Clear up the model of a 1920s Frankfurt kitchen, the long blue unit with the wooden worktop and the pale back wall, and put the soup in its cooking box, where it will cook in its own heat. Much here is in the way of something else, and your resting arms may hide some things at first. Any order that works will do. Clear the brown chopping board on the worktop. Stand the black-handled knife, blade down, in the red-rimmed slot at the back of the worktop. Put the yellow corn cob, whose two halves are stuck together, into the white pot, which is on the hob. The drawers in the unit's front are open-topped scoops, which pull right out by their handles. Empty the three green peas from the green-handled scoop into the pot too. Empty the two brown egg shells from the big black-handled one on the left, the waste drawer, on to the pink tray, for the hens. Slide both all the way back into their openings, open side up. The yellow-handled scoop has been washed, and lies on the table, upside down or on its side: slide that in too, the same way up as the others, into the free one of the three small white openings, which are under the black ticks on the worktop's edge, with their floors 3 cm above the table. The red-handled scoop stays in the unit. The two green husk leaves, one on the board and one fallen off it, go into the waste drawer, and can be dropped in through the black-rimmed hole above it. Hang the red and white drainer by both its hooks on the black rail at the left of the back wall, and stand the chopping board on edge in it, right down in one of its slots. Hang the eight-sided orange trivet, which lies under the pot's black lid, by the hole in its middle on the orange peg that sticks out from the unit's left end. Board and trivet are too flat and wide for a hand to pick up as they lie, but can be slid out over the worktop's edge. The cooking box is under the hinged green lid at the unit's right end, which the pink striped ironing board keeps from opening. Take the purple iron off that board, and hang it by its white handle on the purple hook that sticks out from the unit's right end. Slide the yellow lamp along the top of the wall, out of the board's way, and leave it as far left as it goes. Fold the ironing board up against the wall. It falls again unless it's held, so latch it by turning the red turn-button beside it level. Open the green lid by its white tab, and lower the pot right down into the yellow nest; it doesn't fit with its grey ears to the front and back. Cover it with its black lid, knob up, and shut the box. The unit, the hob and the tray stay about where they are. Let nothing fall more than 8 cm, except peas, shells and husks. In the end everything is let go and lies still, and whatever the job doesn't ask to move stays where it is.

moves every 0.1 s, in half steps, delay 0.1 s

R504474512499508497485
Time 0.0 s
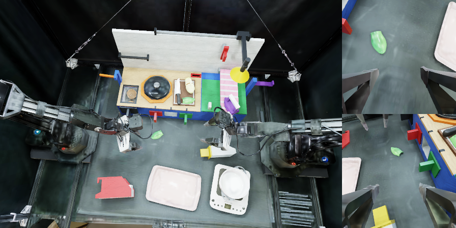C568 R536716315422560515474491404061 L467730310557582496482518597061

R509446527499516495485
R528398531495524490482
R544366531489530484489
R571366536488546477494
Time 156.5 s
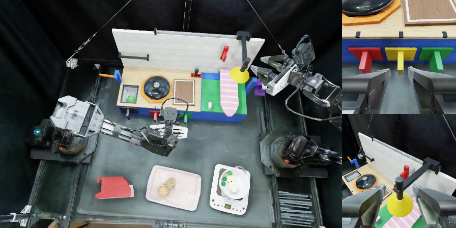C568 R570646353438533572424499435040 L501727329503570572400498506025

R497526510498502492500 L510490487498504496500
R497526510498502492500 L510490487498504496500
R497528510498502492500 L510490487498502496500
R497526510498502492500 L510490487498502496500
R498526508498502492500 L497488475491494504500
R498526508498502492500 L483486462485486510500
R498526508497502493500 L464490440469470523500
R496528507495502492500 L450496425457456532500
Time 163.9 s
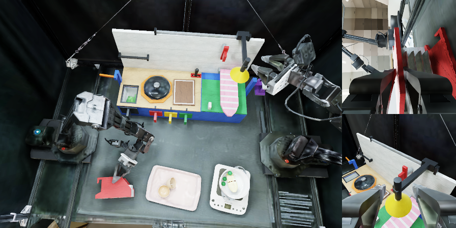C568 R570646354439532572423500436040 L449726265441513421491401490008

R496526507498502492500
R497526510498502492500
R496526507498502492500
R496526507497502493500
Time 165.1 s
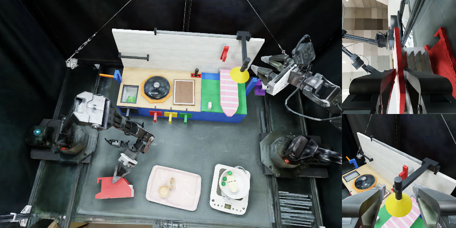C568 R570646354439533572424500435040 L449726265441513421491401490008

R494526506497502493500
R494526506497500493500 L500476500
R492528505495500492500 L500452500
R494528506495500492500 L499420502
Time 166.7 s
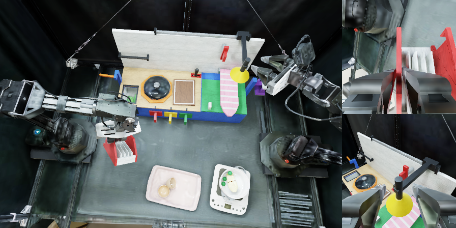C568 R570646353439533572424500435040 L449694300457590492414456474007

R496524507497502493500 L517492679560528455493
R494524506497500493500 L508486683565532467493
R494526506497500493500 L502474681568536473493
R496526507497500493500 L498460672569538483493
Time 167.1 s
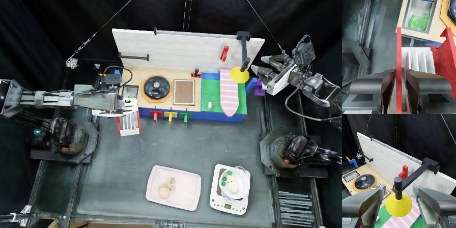C568 R570646353439533572424500435040 L451694328487594532401491486007

R496526507497502493500 L495452666567536489493
R499526509498502492500 L496464645550524495493
R498526508498502492500 L498480630532514501493
R498528508495502492500 L501494613517504503493
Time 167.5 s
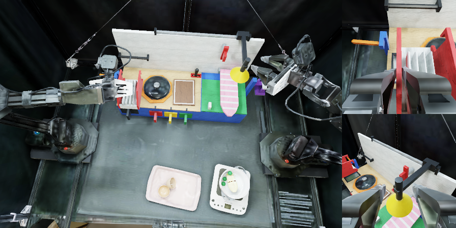C568 R570646353438532572424500435040 L451690354504579562400500507007

R496526507495502492500 L501504602508498502493
R498526508498502492500 L502506581505496503493
R497526510498502492500 L505500564
R495526509498502492500 L506494541
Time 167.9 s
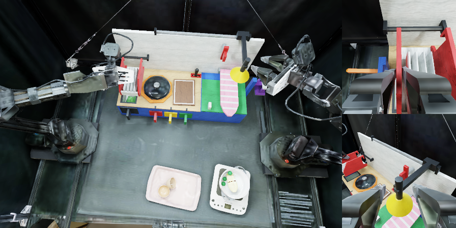C568 R570646353439533572424500435040 L451692369505576565400499508007

R496526507497502493500 L505490526
R496526507497502493500 L502488520
R496526507497502493500 L501488517
R496526507497502493500 L501488517
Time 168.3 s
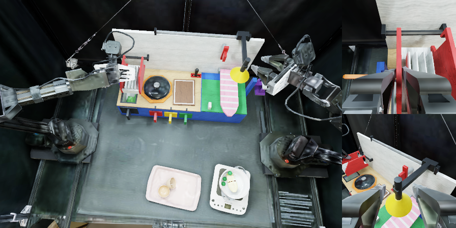C568 R570646354439533572424500436040 L451692371505576565400499508007

R494526506495502492500 L501488517
R494528506495500492500 L500488516
R494526506497500493500 L500488516
R495524509497502493500 L499490513
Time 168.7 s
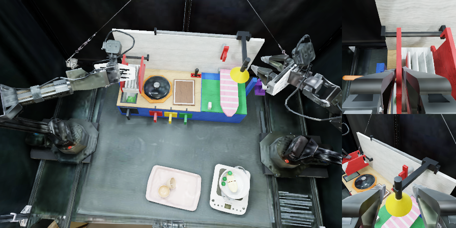C568 R570646353439533572424500435040 L451692372505576565400499508007

R495526509498502492500 L498494511
R496526507498502492500 L498492511
R496526507497502493500 L498492511
R494526506495500492500 L498494511
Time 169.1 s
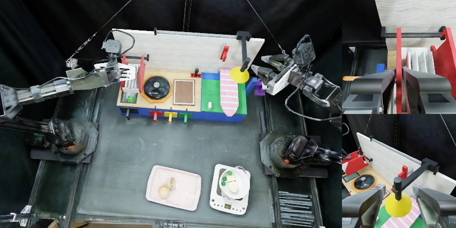C568 R570646354439532573423500436040 L452692372505575565400499508007

R494528506495500492500 L498494511
R494526506497502493500 L498492511
R497526510497502493500 L498492511
R496526507497502493500 L498494511
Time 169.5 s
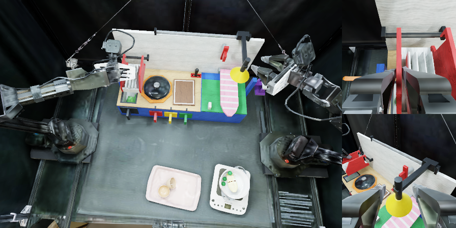C568 R570646354439533572424500435040 L452692372505575565400499508007

R494526506498500492500 L498494511
R496526507498502492500 L498494511
R496528507495502492500 L498494511
R496528507495500492500 L498492511
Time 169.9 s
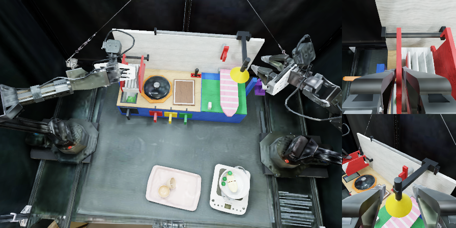C568 R570646354439532572423500436040 L451692372505575565400499508007

R496526507497500493500 L498494511
R498524508497502493500 L499492509
R497526510498502492500 L499494509
R498526508498502492500 L498492511
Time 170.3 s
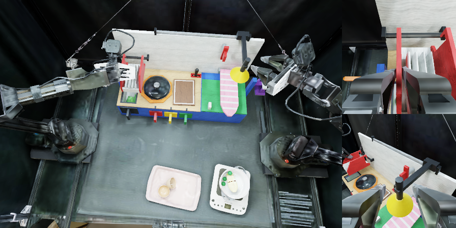C568 R570646353438533572424500435040 L451692372505575565400499508007

R498526508498502492500 L498494511
R498526508498502492500 L492496516
R496526507497502493500 L489498522500498500493
R496526507495502492500 L486500531
R496528507495502492500 L485504533497496501493
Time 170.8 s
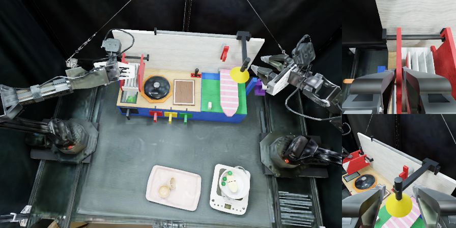C568 R570646354439532572424500435040 L451692374505575565400499508007

R496528507495502492500 L489504533
R496524507497502493500 L496502530
R494526506497502493500 L500496523
R496526507497502493500 L502494515
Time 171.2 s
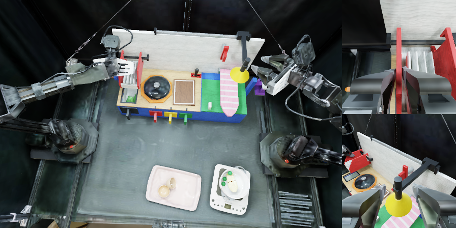C568 R570646354439533572424500436040 L449693378504577564400499507007

R494526506497500493500 L501498510
R494526506497500493500 L500502507
R494526506497500493500 L499510506
R496528507498502492500 L496518507
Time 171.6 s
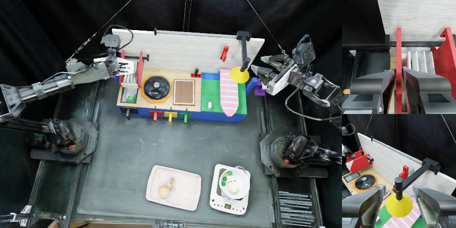C568 R570646353439532572424499435040 L450693378505576564400500508007

R496526507498502492500 L494526506
R496528507495502492500 L492528505
R494528506495500492500 L492526505500498504493
R494530506495500492500 L492522505
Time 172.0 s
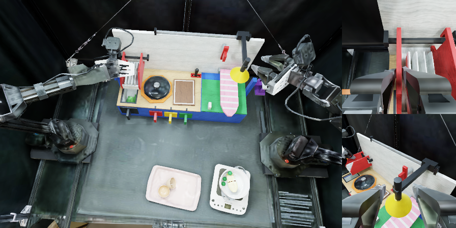C568 R570646354439532572424500435040 L450697378505576565400500508007

R496528507498502492500 L492514505
R497526510498502492500 L493512503
R498526508498502492500 L492510502
R496526507495502492500 L492512502
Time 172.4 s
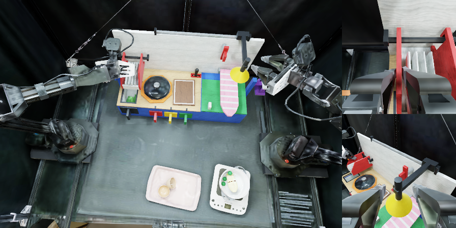C568 R570646354439532572424500435040 L450697379505576565400500508007

R496526507498502492500 L492510502
R494528506497502493500 L493510503
R494526506497500493500 L492510502499498506493
R492528505495500492500 L493510503
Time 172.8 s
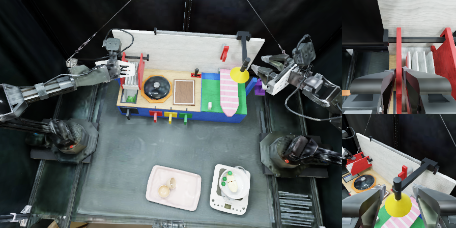C568 R570646354439532573423500436040 L450698379505576565400500507007

R496528507496500491500 L492510502
R496528507496502491500 L495510501
R497526510497502493500 L495510501
R495524509497502493500 L493510503
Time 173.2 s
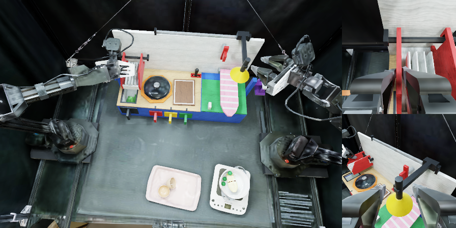C568 R570646353439533572424500435040 L450698379505576565400500507007

R495526509497502493500 L492512502
R495526509498502492500 L495510501
R495526509497502493500 L493510503
R496526507497502493500 L493508503
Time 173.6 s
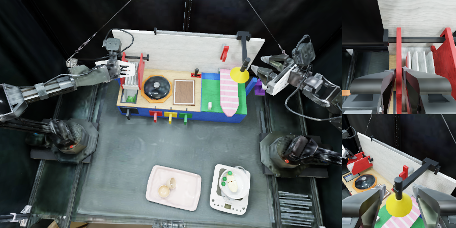C568 R570646353439533572424500435040 L450698379505576565400500507007

R496526507497502493500 L493510503
R496528507495500492500 L493510503500498504519
R494526506497500493500 L495510501498498503519
R496526507497502493500 L493508503498498503515
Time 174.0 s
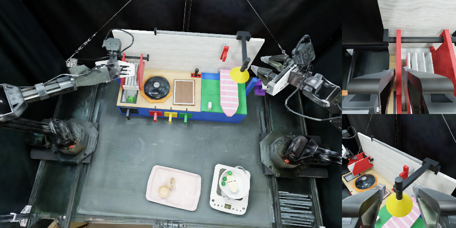C568 R570646353439533572424500435040 L450698379505576565400500507016

R497526510498502492500 L495508501
R496526507497502493500 L493508503
R496526507497502493500 L493508503
R496526507497502493500 L493506503
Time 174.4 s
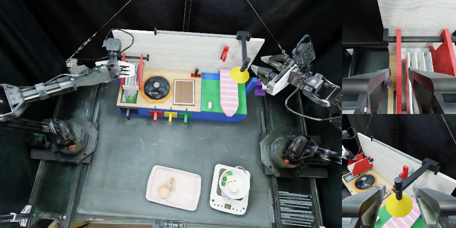C568 R570646354439532572424500435040 L450698379505576565400500507025

R496528507495502492500 L492490490
R494528506495500492500 L495470478501498503500
R494528506495500492500 L503446464502504501500
R494526506497502493500 L513430459503510502500
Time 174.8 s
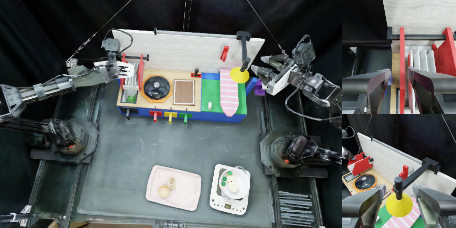C568 R570646353439533572424499435040 L449696376503576564400499507025

R497526510498502492500 L533446476498532522491
R497526510498502492500 L554466496494554541491
R496526507498502492500 L568486508491564549487
R496526507498502492500 L573494511490568550491
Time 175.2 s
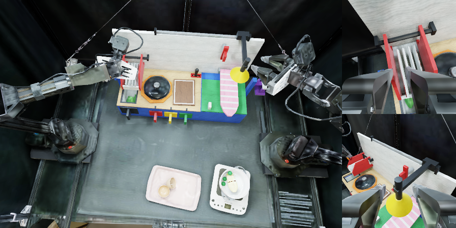C568 R570646354439533572424500436040 L454688373506578562407482532016

R494526506495500492500 L575498511491568549492
R492526505495500492500 L577500512493570547500
R496524507497502493500 L580502511495572544494
R496524507497502493500 L578508510494574541500
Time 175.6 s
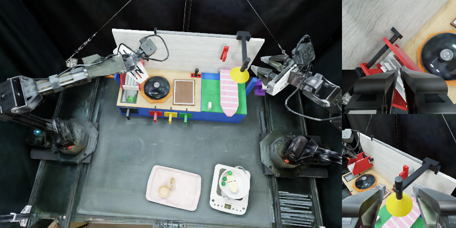C568 R570646353439533572424500435040 L465687376508583555441459570001

R496524507497502493500 L578510510495576539500
R494526506497500493500 L580512511496576537500
R494526506497500493500 L580516511495576535500
R495526509497502493500 L578518510496576533500
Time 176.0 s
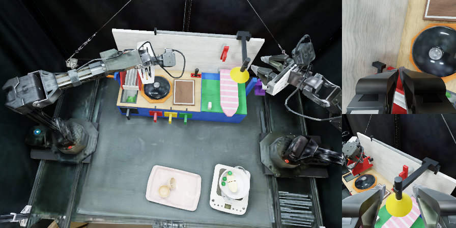C568 R570646353439533572424500435040 L478688380511587548495452588000

R497526510498502492500 L577520512496576533500
R498526508498502492500 L574524512497576531500
R496526507497502493500 L574526512497578528500
R496526507497502493500 L575532511498578527500
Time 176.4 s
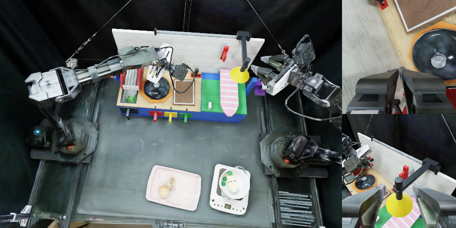C568 R570646353439532572424500435040 L493693383514590540550458576000

R496526507497502493500 L573534511500578523500
R496528507495502492500 L570536512501580522500
R494528506495500492500 L568538511500580519500
R494526506495500492500 L567536513501580517500
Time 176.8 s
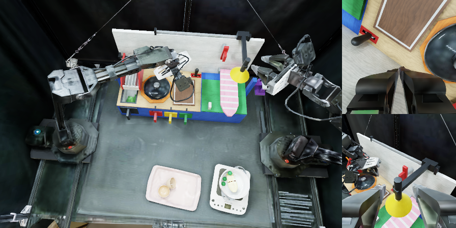C568 R570646354439532572424500435040 L507700385518593532588470537000

R496526507497502493500 L553538516500564512500
R497526510498502492500 L538538518500548507500
R497526510498502492500 L518532520499524502500
R496526507497502493500 L505526522498508499500
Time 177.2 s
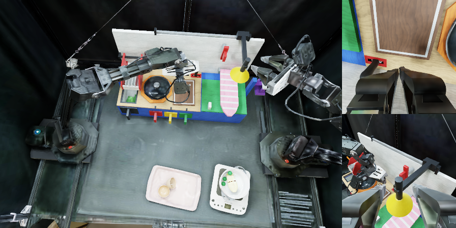C568 R570646353439533572424500435040 L517708387521594525598479500000

R495526509497502493500 L500510516
R496526507497502493500 L498502511
R496526507498502492500 L496496507
R496526507498502492500 L498494503
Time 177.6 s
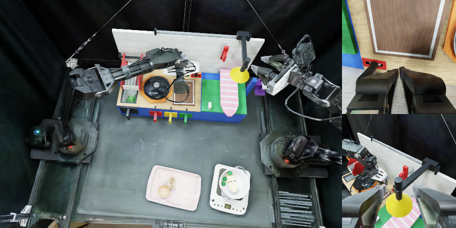C568 R570646354439532572424500436040 L519712389522595524598479496000

R494528506495500492500 L497492505
R494528506495500492500 L497494505
R496526507495502492500 L497492505
R497526510497502493500 L497492505
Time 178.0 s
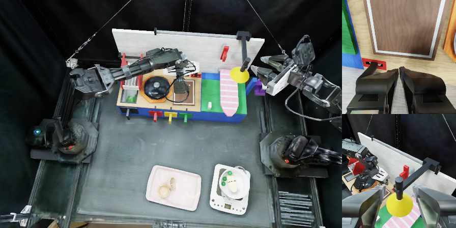C568 R570646353439533572424500435040 L519712389522595524598479496000

R498524508497502493500 L497492505
R497526510498502492500 L497494505
R497526510498502492500 L498494503
R497526510497502493500 L501492503
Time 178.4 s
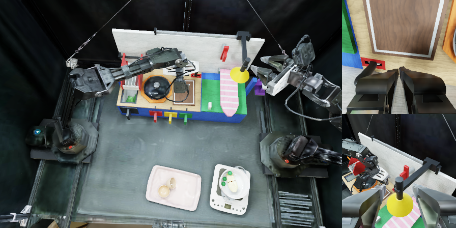C568 R570646353438533572424499435040 L518712389521595524598479497000

R497526510497502493500 L502494501
R497526510498502492500 L502494501
R498528511498502492500 L502494501
R498526508498502492500 L502494501
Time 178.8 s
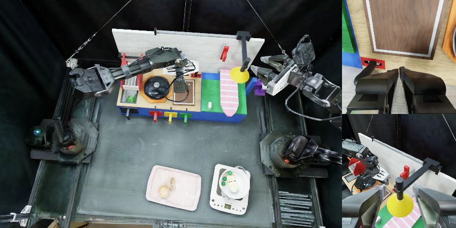C568 R570646353438532572424499435040 L518712389521595524598479497000

R498528508498502492500 L502494501
R498528508496502491500 L500496500
R498528508496502491500
R498528508496502491500 L500496500
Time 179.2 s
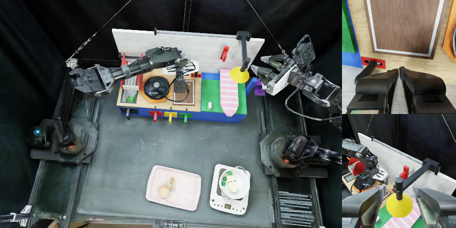C568 R570646353438532572424500435040 L518712389522595524598479497000

R495526509497502493500 L499496502
R496524507497502493500 L500500500
R496524507497502493500 L500508500
R496526507497502493500 L500518500
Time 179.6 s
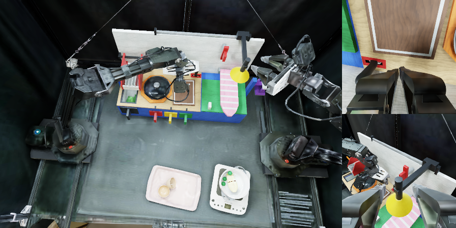C568 R570646353439533572424500435040 L519712389522595524598478497000

R496526507497502493500 L500526500
R496526507497502493500 L498532499
R494526506495500492500 L497536498500500504500
R494526506497500493500 L495534497499500506500
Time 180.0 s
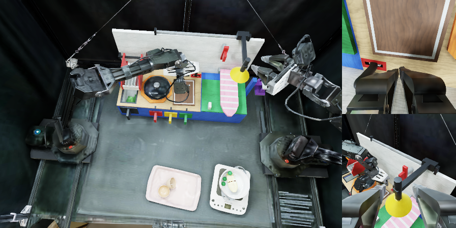C568 R570646354439533572424500435040 L519714390523594524597477496000

R496524507497502493500 L498532496
R497526510498502492500 L498520480
R496526507498502492500 L497514466
R496526507498502492500 L496510453
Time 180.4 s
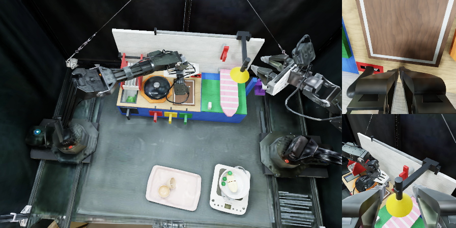C568 R570646353439532572424500435040 L519717390522594525597478497000

R496528507495502492500 L496510437
R494528506495500492500 L500510427
R494528506495500492500 L502508424
R495526509497502493500 L504508420
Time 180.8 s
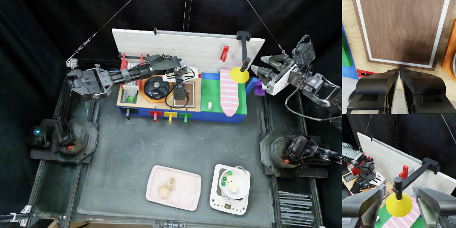C568 R570646353439533572424500435040 L518717384522594526598478498000

R498524508497502493500 L503506422
R498524508498502492500 L501506428
R495526509498502492500 L503508434
R496524507497502493500 L501506452
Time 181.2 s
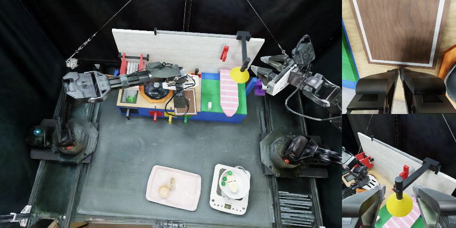C568 R570646353439533572424500435040 L518717375521594525598479498000

R496526507497502493500 L500508465
R496526507497502493500 L499506474
R496526507497502493500 L500508477
R494528506495500492500 L500508477
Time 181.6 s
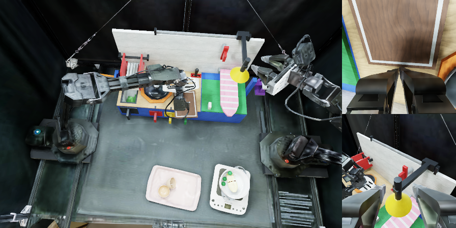C568 R570646354439532572423500436040 L518717373521594525598479497000

R494528506495500492500 L500508477
R496526507497502493500 L500508477
R497526510497502493500 L501506475
R496526507497502493500 L501506479
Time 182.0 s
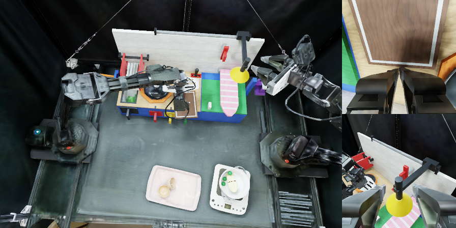C568 R570646353439533572424500435040 L518717372521594525598478497000

R496526507498502492500 L501506482
R498526508498502492500 L500506484
R496528507495502492500 L500506484
R494528506495500492500 L500506484
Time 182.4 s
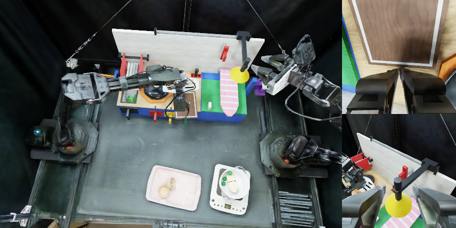C568 R570646354439532572423500436040 L518717372521594525598479497000

R494526506495500492500 L499508486
R496526507497502493500 L499506486
R497526510498502492500 L499506486
R495526509498502492500 L499506486
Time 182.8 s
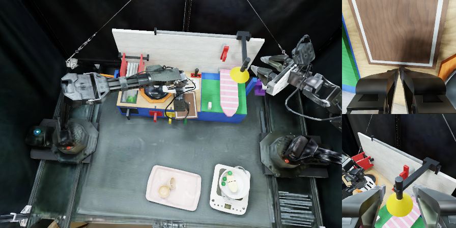C568 R570646353439533572424500435040 L518717372521594525598479497000

R496524507497502493500 L501506487
R496526507497502493500 L501506487
R496526507497502493500 L501506487
R494526506497500493500 L501504487
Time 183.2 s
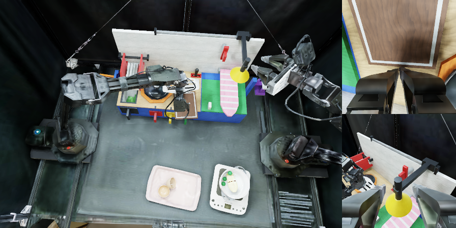C568 R570646354439532572424500436040 L518717371521594525598479497000

R494526506495500492500 L501506487
R496528507496502491500 L500506488
R497526510498502492500 L499504490
R495524509497502493500 L499506490
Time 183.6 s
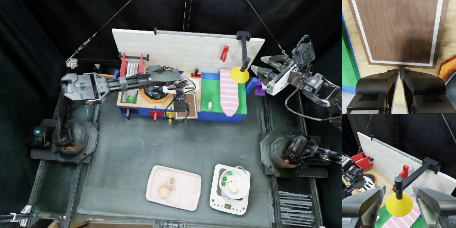C568 R570646353439533572424500435040 L518717371521595525598479497000

R496524507497502493500 L499506490
R496526507497502493500 L500506493
R496524507497502493500 L501506491
R496526507497502493500 L501504494
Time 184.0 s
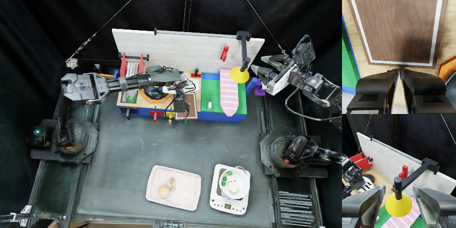C568 R570646354439533572424500436040 L518717371521595525598479497000

R494526506497500493500 L501506494
R494526506497500493500 L501506494
R494526506497500493500 L499506495
R496528507496502491500 L501506494
